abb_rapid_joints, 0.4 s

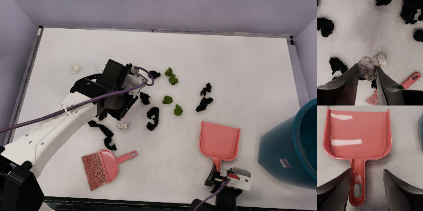R joints 71 61 14 -25 67 68, 185 -214 53, 91 -19 -36, -20 -98 3, 51. L joints -25 110 83 -45 5 12, 366 142 72, 26 -19 -95, -59 -81 0, 25. Camera 147 2 763, 34 1 -94, 4 -100 1
T_ROB_R: MoveAbsJ [70.8,61.2,14.3,-24.6,67.4,68.2], vmax, fine, tool0;
T_ROB_R: g_MoveTo 50.7;
T_ROB_L: MoveAbsJ [-24.7,109.9,83.0,-44.6,4.5,12.1], vmax, fine, tool0;
T_ROB_L: g_MoveTo 25.2;

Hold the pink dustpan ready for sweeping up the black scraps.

T_ROB_R: MoveAbsJ [70.2,66.2,11.9,-10.2,66.4,62.5], vmax, fine, tool0;
T_ROB_R: g_MoveTo 50.2;
T_ROB_L: MoveAbsJ [-14.5,112.4,85.5,-43.0,7.6,20.7], vmax, fine, tool0;
T_ROB_L: g_MoveTo 19.2;
